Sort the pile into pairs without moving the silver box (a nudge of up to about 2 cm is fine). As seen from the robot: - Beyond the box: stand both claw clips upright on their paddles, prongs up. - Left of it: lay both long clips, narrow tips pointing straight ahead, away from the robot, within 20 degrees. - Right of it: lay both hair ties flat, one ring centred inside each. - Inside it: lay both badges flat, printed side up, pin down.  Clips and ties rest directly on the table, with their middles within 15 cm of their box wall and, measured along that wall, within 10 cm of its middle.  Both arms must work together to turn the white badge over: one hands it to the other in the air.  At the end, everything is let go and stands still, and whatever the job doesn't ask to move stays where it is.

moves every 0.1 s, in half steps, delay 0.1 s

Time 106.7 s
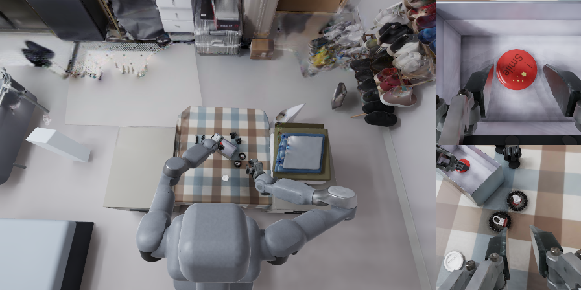C570 R559834337486582555597501522025e636719263 L515874386525589537583500445052e452749303

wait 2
L493474488
L485448477
L488416465498506500500
L502400454496514500500
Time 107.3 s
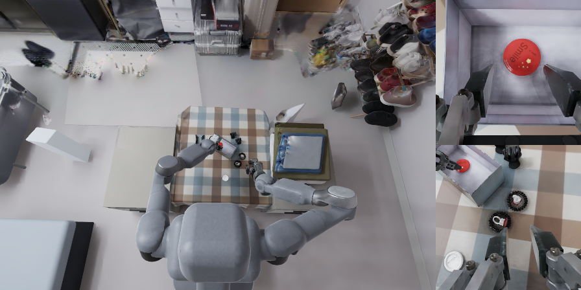C570 R559834337486582555597501522025e636719263 L510869383523590537584502445052e443747304

L519430439496516500500
L522466429498512500500
L524492415496512500500
L513498443496508502500
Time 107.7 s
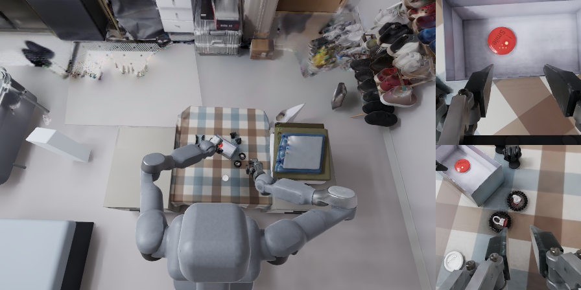C570 R559834337486582555597501522025e636719263 L512858371525591534579501439052e430740305

L509500445496508502500
L511500437498508502500
L512502421496510502500e486488501
L509504441496508502500e496484508
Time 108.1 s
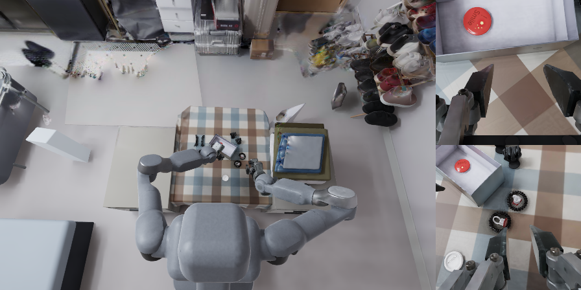C570 R559834337486582555597501522025e636719263 L514858359525592530576501435052e427740304

L507498452498510504500
L507496446498510504500
L514500423496512502500
L507502448498508502500
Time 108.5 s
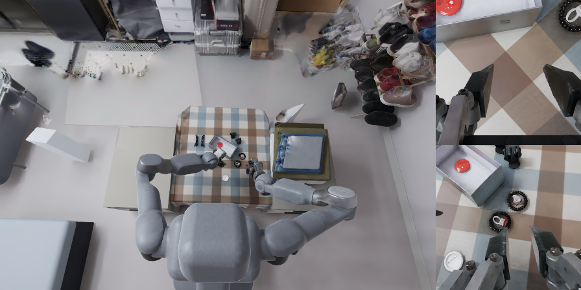C570 R559834337486582555597501522025e636719263 L516858348525593527572501430052e426739305

L507504444498508502500
L507502438498508502500e502488508
L512504419494510502500e506488508
L507498450498508504500
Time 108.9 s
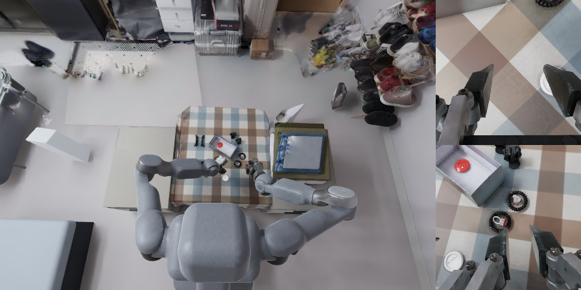C570 R559834337486582555597501522025e636719263 L517859336525594524568501427052e425739305

L512506457498508502500
L511516451498510502500
L511520445496510502500
L510516453496508502500e521498509
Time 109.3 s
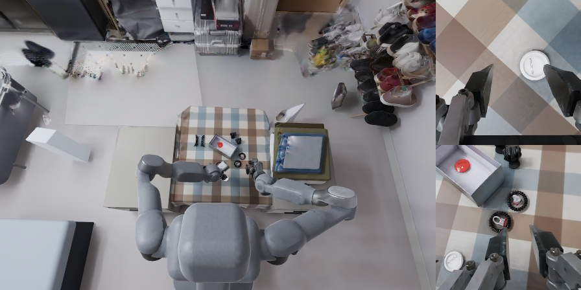C570 R559834337486582555597501522025e636719263 L519861327524595521564501423052e427739305

L506512470498506502500e519492511
L503514488500506502500
L500516500500506502500
L498516506
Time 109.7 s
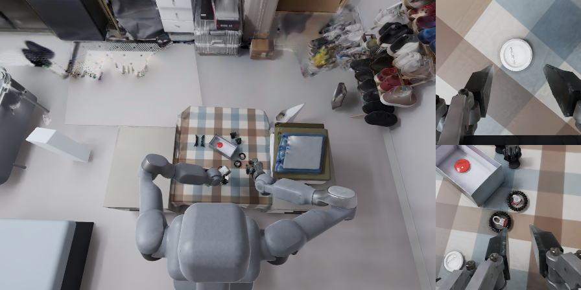C570 R559834337486582555597501522025e636719263 L521864321524595518560500420052e430739306

L498516502498502502500
L500518500
L500516500500504502500
L498518500e516498505
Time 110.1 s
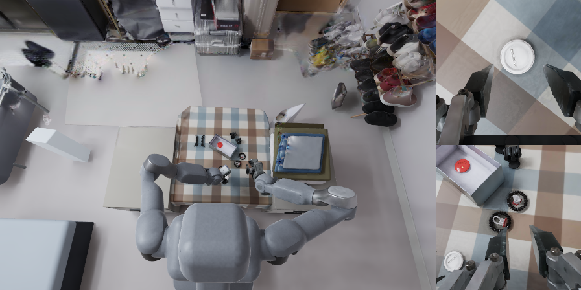C570 R559834337486582555597501522025e636719263 L521867321524596517559500419052e432740306

L500510500
L498502504
L498498508
L498498506
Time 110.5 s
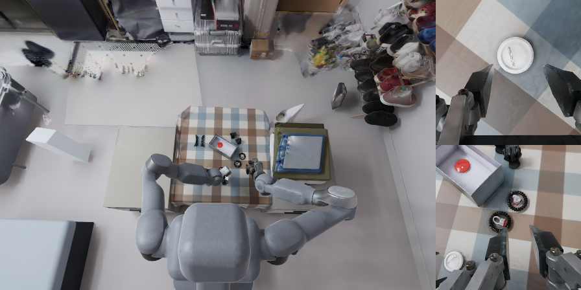C570 R559834337486582555597501522025e636719263 L521869321523596517558500419052e434740307

L498498506
L498498504
L498498504
L498498504
L498498504
L498498504
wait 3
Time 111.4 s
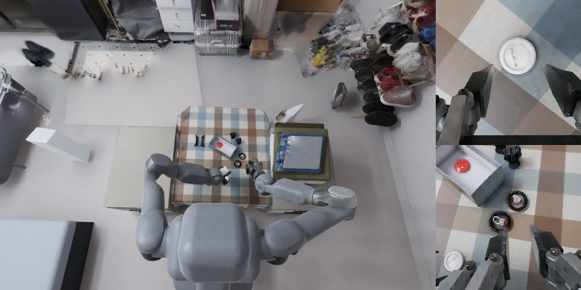C570 R559834337486582555597501522025e636719263 L521869321523596517558500419052e434740307

hold
L504516504
L510530505
L508538506
L506536504
L502526504
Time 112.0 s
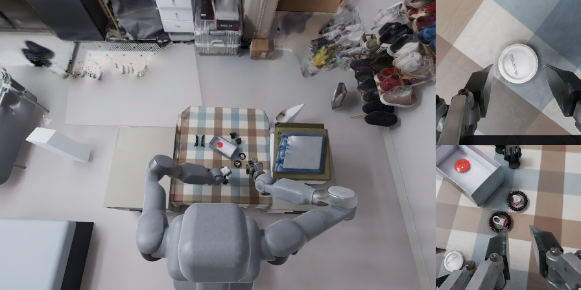C570 R559834337486582555597501522025e636719263 L523874322524596517558500418052e437742306

L502518500
L502510498498500500479
L500506498498500500479
L500502498500500502484e496510492
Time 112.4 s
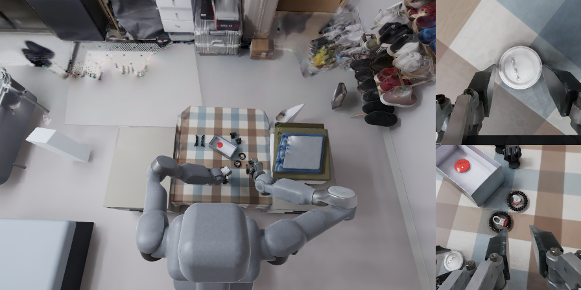C570 R559834337486582555597501522025e636719263 L523877323524596517558500419046e439744305

L500502498500500502489e496510492
L500482496498498500489
L498462498500500500489
L502442502
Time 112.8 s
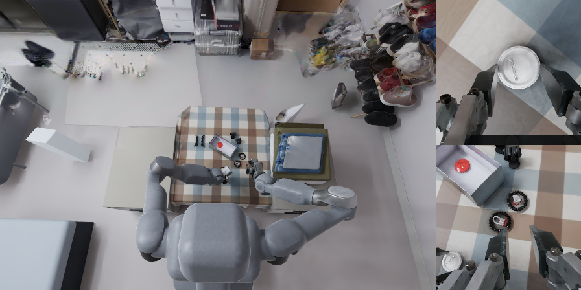C570 R559834337486582555597501522025e636719263 L523875323522596517558501418043e437744305

L506436500
L506460500
L506484500
hold
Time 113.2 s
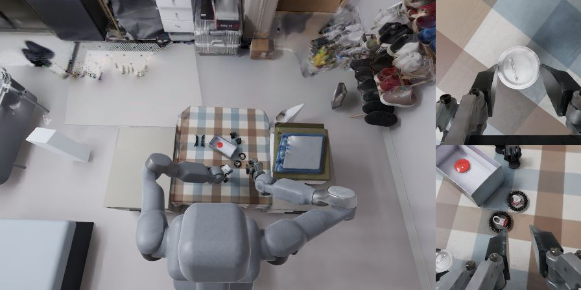C570 R559834337486582555597501522025e636719263 L523866323523596517557501418043e434739307

hold
hold
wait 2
R490496495498500508537 L500488500502502492490
R479492489495500518537 L502474500503506484490
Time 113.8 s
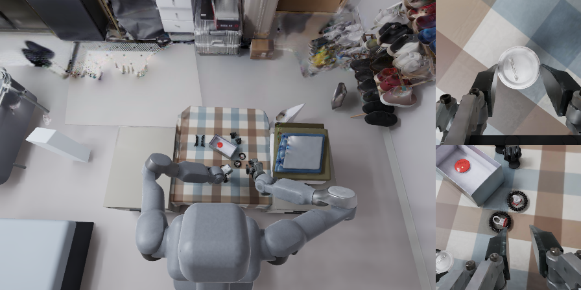C570 R558834337485582555597502523029e636719263 L524865323524596517557500418043e433739307

R471486484491500528529 L496468500507510474490
R465482480492500534511 L496468496508512468490
R465480480492500536500 L481464489506514468490
R467482478490500537500 L479456489508514468490
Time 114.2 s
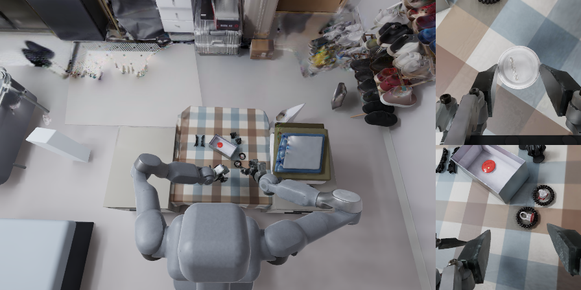C570 R550831333467580550594525523061e639716259 L524859323544588519551494414043e421735305

R467484482490500537500 L474446491508514466490
R469484482490500537500 L467442484506514466490
R471486482490500535500 L463438488508512470490e417478452
R475488483492502530500 L463438488509510472490e423482450
